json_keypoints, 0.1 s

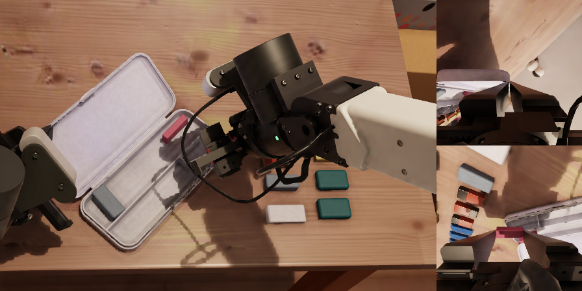R 315 -131 54, 37 19 -91, -47 88 -1, 44. L 311 98 74, 84 -28 -46, 53 57 63, 2. Camera -22 4 696, 45 -16 -88, -6 -99 15
{"right": {"points": [270.1, -153.6, 162.6, 330.1, -159.2, 54.0, 300.0, -102.9, 53.2]}, "left": {"points": [210.1, 132.0, 128.4, 317.3, 104.3, 80.7, 305.5, 91.7, 66.8]}}

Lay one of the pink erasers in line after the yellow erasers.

{"right": {"points": [291.9, -178.4, 161.5, 348.8, -182.8, 52.6, 326.9, -134.0, 52.3]}, "left": {"points": [210.2, 132.0, 128.4, 316.8, 103.6, 80.2, 306.2, 92.2, 67.6]}}
